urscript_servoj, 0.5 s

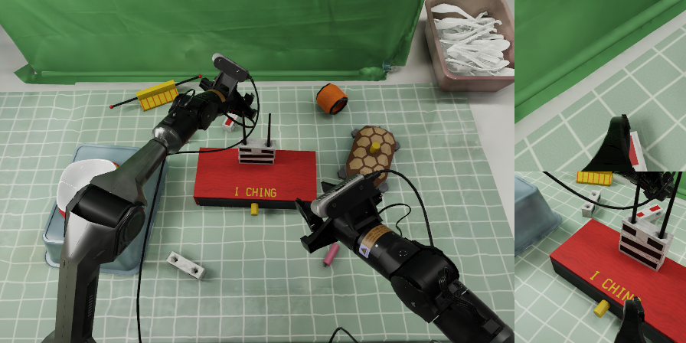R joints 36 56 -42 2 21 -2, 255 -110 260, 69 51 -51, 60 -80 0, 51. L joints -24 132 -112 -5 21 14, 590 32 115, 71 -36 -60, -54 -83 -14, 50. Camera 6 -30 848, 45 2 -89, 2 -100 -2
servoj([0.6317, 0.9700, -0.7355, 0.0342, 0.3602, -0.0400]) # right
rq_move(126) # right
servoj([-0.4109, 2.3124, -1.9588, -0.0799, 0.3657, 0.2436]) # left
rq_move(127) # left

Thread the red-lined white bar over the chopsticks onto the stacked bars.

rq_move(123) # right
servoj([-0.3849, 2.3094, -1.8839, -0.0613, 0.4482, 0.1079]) # left
rq_move(124) # left
